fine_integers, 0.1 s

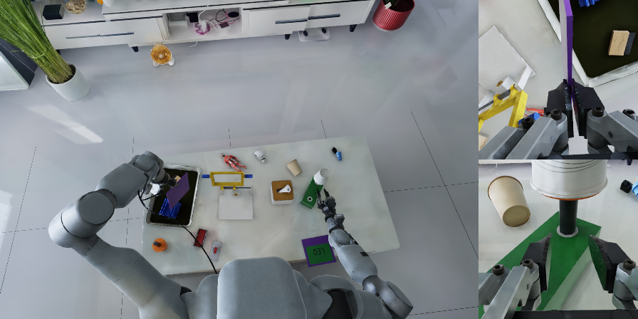R 488 -441 89, 92 0 -38, 0 -100 0, 36. L 500 304 299, 12 -20 -97, 56 83 -10, 3. Camera 69 29 1474, 42 -2 -91, -7 -100 -1
48829,-44080,8907,-26122,48,-17424,3594,50038,30411,29891,8466,28313,-2312,295

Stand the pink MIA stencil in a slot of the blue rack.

48848,-44058,8934,-26133,51,-17422,3628,49186,33362,27817,7380,28050,-2021,0
